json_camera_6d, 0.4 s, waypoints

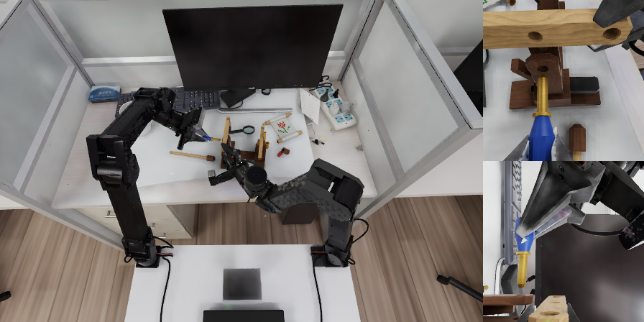R -57 -46 838, -56 -74 38, -1 -45 -89, 22. L -129 -81 886, 76 39 51, -12 87 -48, 18. Camera 833, -1 -50 -87
{"right": {"position": [-0.057, -0.046, 0.838], "rotation": [-0.831, 0.502, -0.240, -0.014, -0.451, -0.892], "gripper": 0.022}, "left": {"position": [-0.129, -0.081, 0.886], "rotation": [0.634, -0.308, -0.710, -0.121, 0.866, -0.484], "gripper": 0.018}}

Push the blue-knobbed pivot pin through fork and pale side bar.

{"right": {"position": [-0.056, -0.040, 0.846], "rotation": [-0.830, 0.502, -0.243, -0.014, -0.454, -0.891], "gripper": 0.010}, "left": {"position": [-0.125, -0.080, 0.886], "rotation": [0.633, -0.308, -0.711, -0.122, 0.867, -0.484], "gripper": 0.004}}
